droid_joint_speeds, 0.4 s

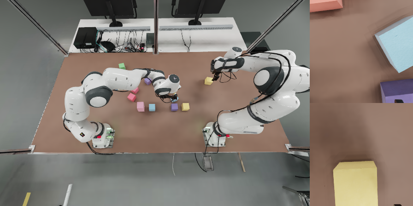R joints -12 10 6 -131 -1 142 -81, 528 -588 113, 0 -1 -100, 97 -24 0, 85. L joints -43 37 -28 -94 20 126 -73, 271 -100 116, -1 0 -100, -11 -99 0, 86. Camera -110 30 1031, 36 0 -93, -1 -100 0

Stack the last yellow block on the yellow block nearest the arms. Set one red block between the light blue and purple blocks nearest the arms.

[0.00, 0.00, 0.00, 0.00, 0.00, 0.00, 0.00, 0.00, 0.29, -0.30, -0.05, -0.39, -0.11, 0.14, 0.42, 0.00]
